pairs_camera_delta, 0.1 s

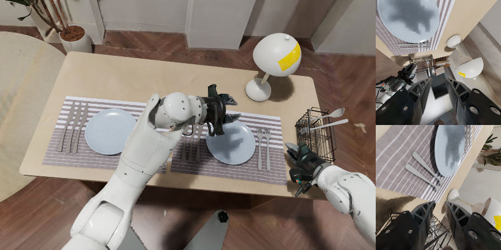R 362 88 845, -26 -36 90, -40 -80 -44, 27. L 154 -49 732, 79 -7 61, -16 -98 10, 28. Camera 849, 9 -47 -88

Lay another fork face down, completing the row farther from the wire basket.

R: position x=+7 y=-13 z=-6 rotation rx=+0.6 ry=-1.2 rz=+9.3 grip=+1 | L: position x=+0 y=+0 z=+0 rotation rx=+0.0 ry=+0.0 rz=-0.1 grip=+1
